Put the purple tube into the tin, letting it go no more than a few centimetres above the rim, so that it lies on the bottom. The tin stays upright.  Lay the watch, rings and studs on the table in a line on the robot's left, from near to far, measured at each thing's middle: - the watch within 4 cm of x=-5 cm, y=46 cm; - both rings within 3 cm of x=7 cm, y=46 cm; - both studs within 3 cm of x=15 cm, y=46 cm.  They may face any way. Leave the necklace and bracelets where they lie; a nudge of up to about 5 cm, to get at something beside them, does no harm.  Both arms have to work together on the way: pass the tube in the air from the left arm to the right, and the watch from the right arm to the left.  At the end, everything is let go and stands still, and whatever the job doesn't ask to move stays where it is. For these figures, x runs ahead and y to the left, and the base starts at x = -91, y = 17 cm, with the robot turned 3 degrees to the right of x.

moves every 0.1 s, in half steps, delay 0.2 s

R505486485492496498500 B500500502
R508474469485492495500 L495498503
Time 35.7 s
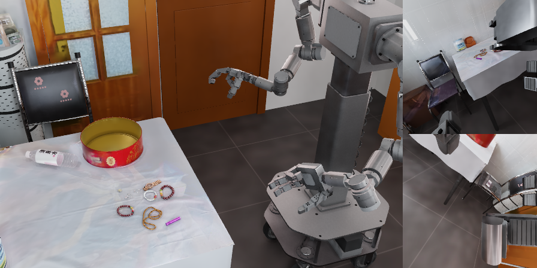C534 R529790775442572462545490412124e629751801 L579789571432544441439510579129e670746585 E500543

R515450440468486490500 L495498503
R521428419454482488500
R523416407446478485500
R524414403446478485500
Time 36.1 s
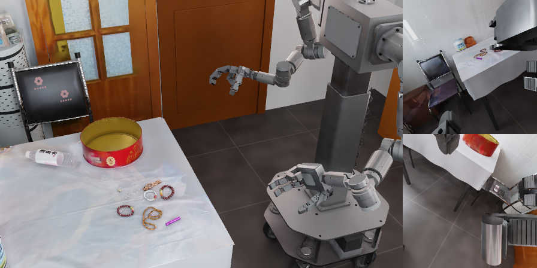C534 R531780764450565442550468420124e632751802 L579789571432544441439510579129e670746585 E500543

R526414403446478485500
R527412400445478483500
R527412400444478485500
R526414401444478485500
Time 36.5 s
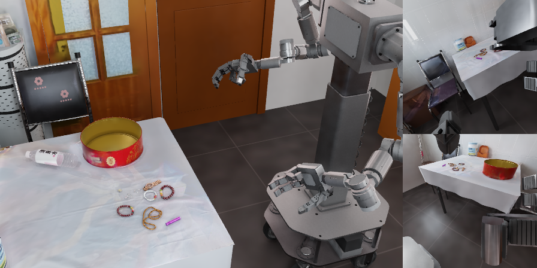C534 R537760740471536411555430454124e633751800 L579789571432544442439510579129e670746585 E500543

R527412399444478485500
R527410399444478485500
R526414401447478483500
R527410399444476485500
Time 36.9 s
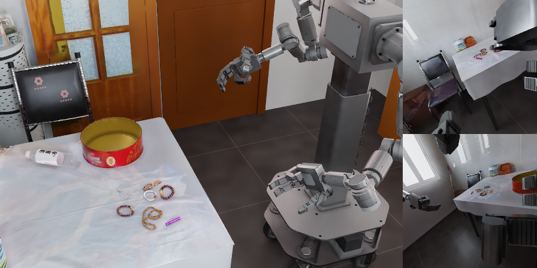C534 R543742718488498401549413496124e629751792 L579789571432544442439510579129e670746585 E500543

R525414405446478485500
R524420409450480486500
R519442433466486489500
R513462458477490493500
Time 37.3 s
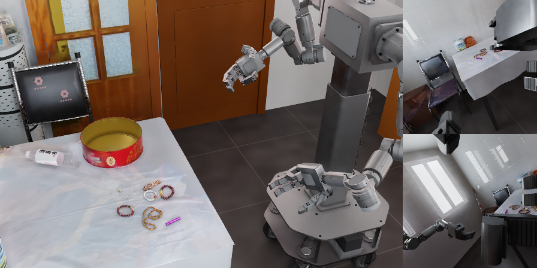C534 R548724699500461408537414536124e625750785 L579789571432544442439510579129e670746585 E500543

R506482481488494498500
R504496495
hold
hold
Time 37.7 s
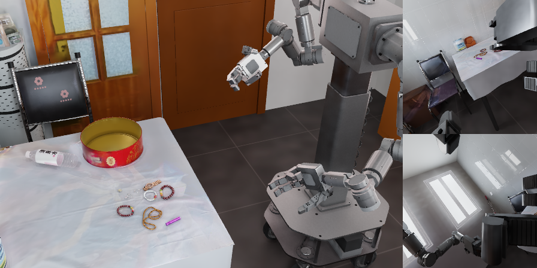C534 R549720696502454411534417544124e623750782 L579789571432544442439510579129e670746585 E500543

hold
Le500500500
L496498499504500501500e498498499
L492496498505498504500e494498498
L488496498509496505500e492498498
L486496498513496506500e489496496
L482492497514496509500e487494494
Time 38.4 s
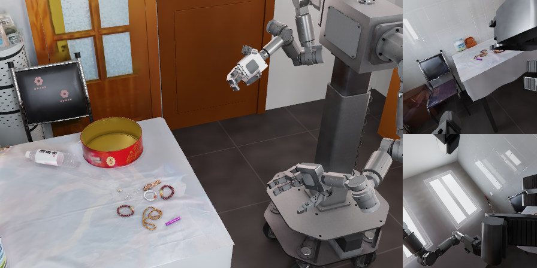C534 R549720696502454411534417544124e623750782 L578789571432546443438506578129e668745585 E500543

L477488493515494511500e485494493
L475486492517492512500e481492492
L474486490519490512500e481492494
L473484487522490515500e478490491
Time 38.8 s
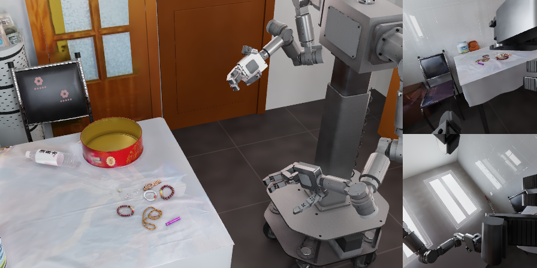C534 R549720696502454411534417544124e623750782 L573787570431547445435492575129e665744584 E500543

L469480484524488516500e476488488
L466478481524484516500e476486490
L467476479526482518500e473486492
L467476477528480519500e474484490
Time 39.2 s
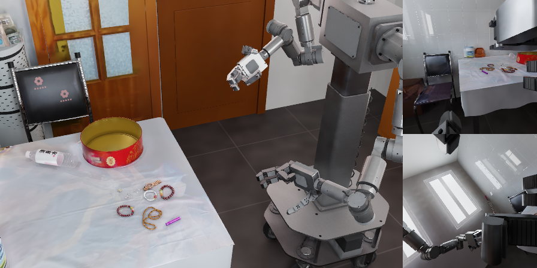C534 R549720696502454411534417544124e623750782 L566783566430548447430468564129e660741581 E500543

L467476473528478519500e471482487
L470476470528476519500e471480487
L470476468530474518500e469478484
L473480466530474518500e469474484
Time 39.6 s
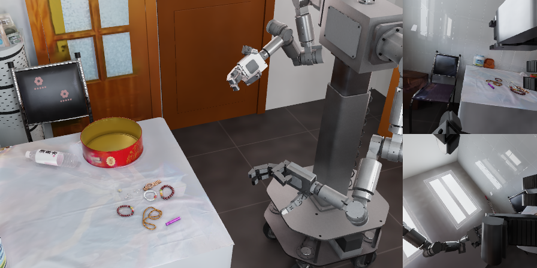C534 R549720696502454411534417544124e623750782 L559778560433549445427447542129e654737579 E500543

L475482467529472515500e467472484
L478486470532470512500e476478490
L482490469530468511500e473474487
L486498477529470509500e470474489
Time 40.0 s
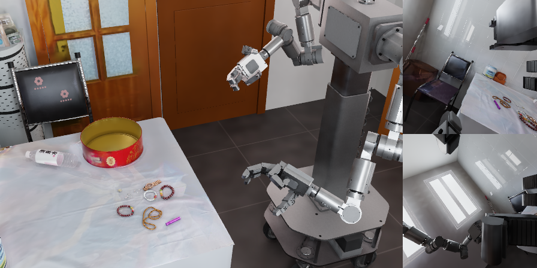C534 R549720696502454411534417544124e623750782 L554775555438554443427433516129e648733577 E500543

L488498479529468507500e471472487
L490504491532470504500e471468487
L495506494532470499500e473468487
L499508504530472497500e474468488
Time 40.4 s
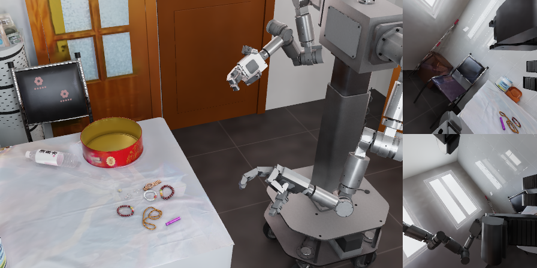C534 R549720696502454411534417544124e623750782 L552775550451566443431430479129e642726574 E500543

L501510511529474494500e478470489
L502512521528476492500e478470491
L503512530528478490500e480470492
L507510540529482488500e480468490
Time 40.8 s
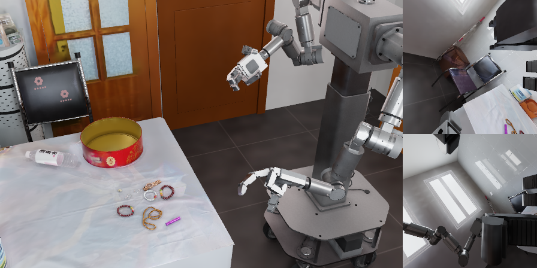C534 R549720696502454411534417544124e623750782 L553778553465579450435441452129e637719571 E500543

L510508549528486486500e480468490
L512506556526488485500e482468490
L513502559524490484500e485470493
L515498565524494482500e486468491
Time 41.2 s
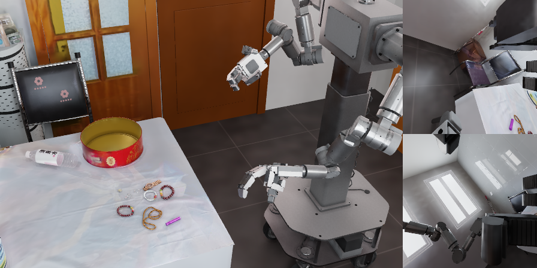C534 R549720696502454411534417544124e623750782 L555779562478590462435457437129e633713570 E500543

L517492568522498482500e486470491
L518490569520500483500e488472492
L520486565517500484500e489474495
L522484563515502484500e491476495
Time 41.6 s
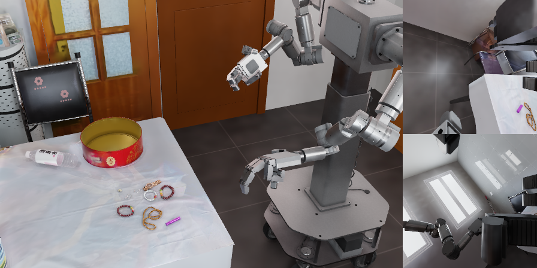C534 R549720696502454411534417544124e623750782 L559778578493597479433479429129e630707568 E500543

L521482561515504486500e491476495
L520482557514506488500e493480496
L521484548510506488500e495482496
L519484541509506490500e495484496
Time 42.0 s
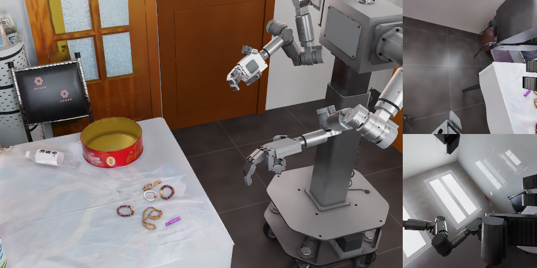C534 R549720696502454411534417544124e623750782 L563775590501599488429493430128e628703567 E500543

L517486534509504492500e497488497
L514486529506504494500e496490499
L509490519504504495500e498494499
L505494510e498496499
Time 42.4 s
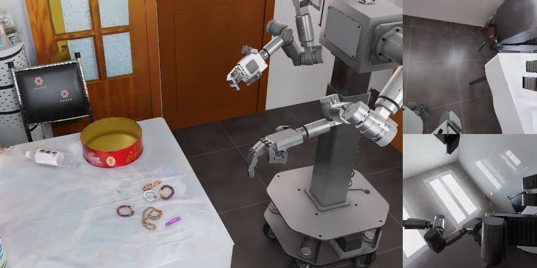C534 R549720696502454411534417544124e623750782 L567772598508600494426502432128e628700566 E500543

L503500503e499500502
L500500500
hold
hold
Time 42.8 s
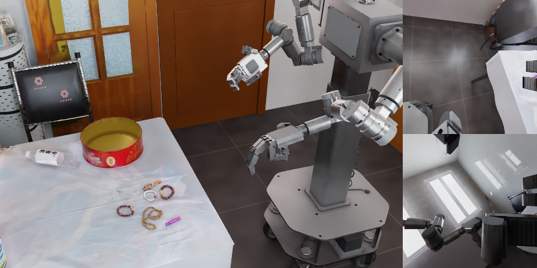C534 R549720696502454411534417544124e623750782 L567771599509599494426503433128e627699566 E500543

hold
B505500501
B510500501
B515500501
B518500501
B519500501
B519500501
B519499501
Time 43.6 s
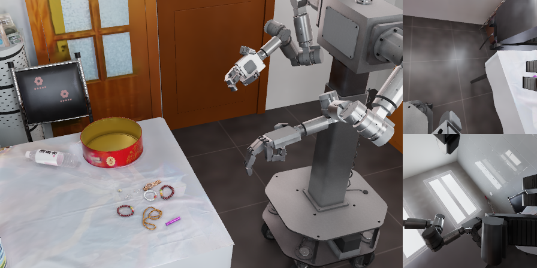C534 R545720694502454411534417544124e620750781 L564771598509599494426503433128e624699565 E500543

B520499501
B520499501
B520499501
B520499501
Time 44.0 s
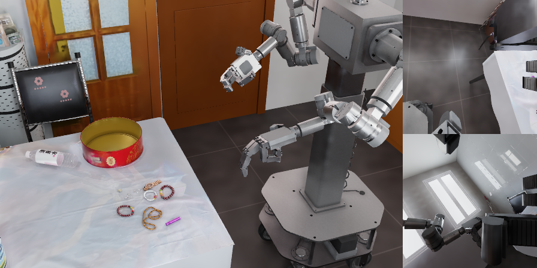C534 R541720693502454411534417544124e615750779 L559771596509599494426503433128e619699563 E500543

B520499502
B520499502
B520499502
B520499501
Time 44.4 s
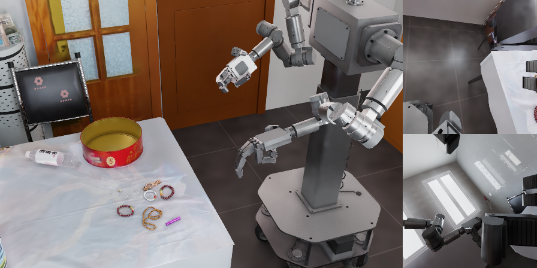C534 R535720691503454411534417544124e609750778 L554771594509599495426503432128e614699562 E500543

B519499501
B519499501
B519499501
B519499501
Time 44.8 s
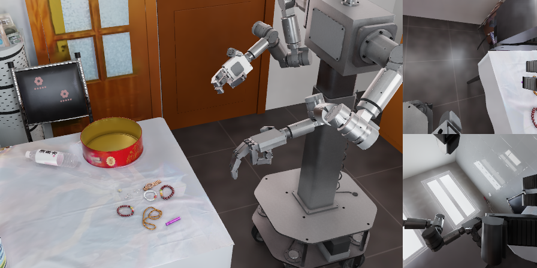C534 R530720689503454411534417544124e604750776 L549771593509599495426503432128e610699560 E500543

B520499502
B520499502
B520499502
B520498501
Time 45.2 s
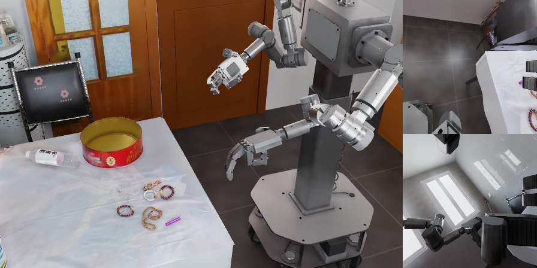C534 R526720688503454411534417544124e600750774 L545771591509599495427503432128e605699559 E500543

B520498501
B520498501
B520499501
B519499501
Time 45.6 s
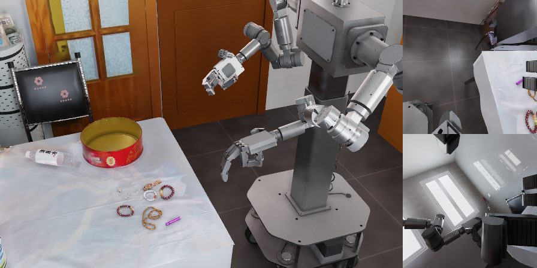C534 R521720686503454411534417544124e595750773 L540771589509599495427503432128e601699557 E500543

B519499501
B519499502
B520499502
B520499501
